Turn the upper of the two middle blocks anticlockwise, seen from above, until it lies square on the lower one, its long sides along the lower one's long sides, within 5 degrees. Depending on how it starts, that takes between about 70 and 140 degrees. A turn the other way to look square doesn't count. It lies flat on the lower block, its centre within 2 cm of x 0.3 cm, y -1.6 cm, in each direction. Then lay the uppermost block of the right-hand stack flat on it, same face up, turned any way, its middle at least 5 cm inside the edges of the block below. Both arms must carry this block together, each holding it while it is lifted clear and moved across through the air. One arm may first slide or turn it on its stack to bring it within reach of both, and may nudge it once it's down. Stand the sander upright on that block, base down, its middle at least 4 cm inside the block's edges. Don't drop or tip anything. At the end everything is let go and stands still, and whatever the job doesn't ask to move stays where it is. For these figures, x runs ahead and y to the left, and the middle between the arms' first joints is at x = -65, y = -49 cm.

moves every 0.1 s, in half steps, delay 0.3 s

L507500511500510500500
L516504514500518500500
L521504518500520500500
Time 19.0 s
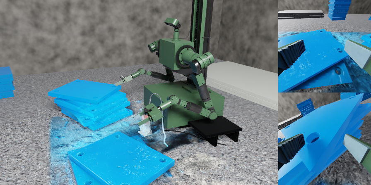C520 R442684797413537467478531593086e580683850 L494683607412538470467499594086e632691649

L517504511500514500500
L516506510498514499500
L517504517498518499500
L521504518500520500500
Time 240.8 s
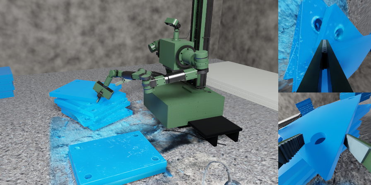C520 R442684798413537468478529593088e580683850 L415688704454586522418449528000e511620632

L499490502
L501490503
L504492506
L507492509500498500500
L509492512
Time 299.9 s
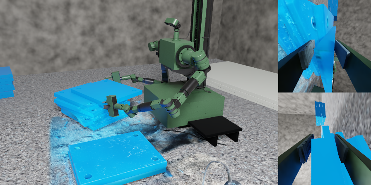C520 R410689845402517499517598501043e563691829 L430690690438525574488403523042e545648594

L497506490
L498504493
L499502497
hold
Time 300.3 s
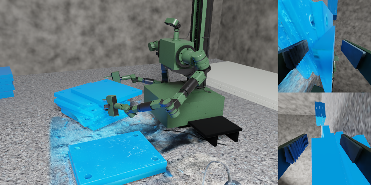C520 R410689845401517499517599500070e563691829 L431689691439525575488403522071e544648594

R502500505 L504498495
R505500510 L508498490
R508500518501500498504 L512494485500500500506
R510498525 L514492484500500500506
R507498522 L511494487
R508496520500500500506 L507496494498494499500
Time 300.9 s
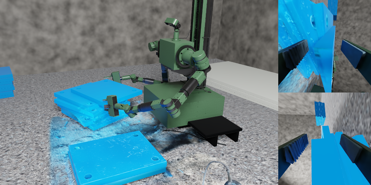C520 R411690846402518499518598500073e564691830 L432689689439525575488403522074e546647593

R511492523500500500506 L507498498496490501500
R513490524 L508498501496488501500
R510492521 L508500501496490499500
R510494521 L508500503496488499500
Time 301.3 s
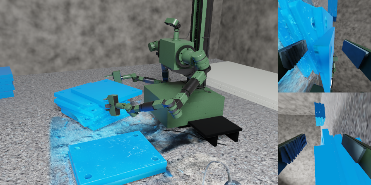C520 R412689850402518499518598500079e565691833 L433687687436525573488403522076e548647590

R510494521 L506498500494484498500
R508494520 L508500501494484498500
R506494517 L506498500496486499500
R507496515 L506500500496488499500
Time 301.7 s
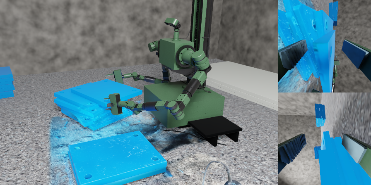C520 R415687855402518499518598500080e567690837 L435687688430528566485404525076e552651590

R505498508 L504500499498494499500
R505496508500500500506 L503500503497492501506
R505494508500500500506 L503500503496486501506
R505494510 L505500508496486499500
